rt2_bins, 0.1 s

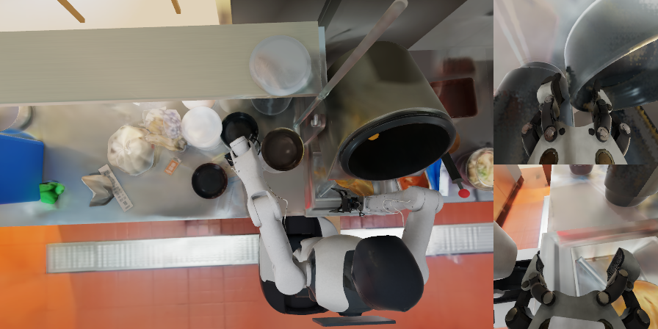R 262 -49 73, 12 94 -33, 99 -12 0, 121. L 564 385 127, 19 -12 -97, 86 50 11, 54. Camera 367 400 1579, 7 0 -100, -3 -100 0

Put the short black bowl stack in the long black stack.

0 128 128 128 128 128 128 0 128 128 128 128 128 128 148
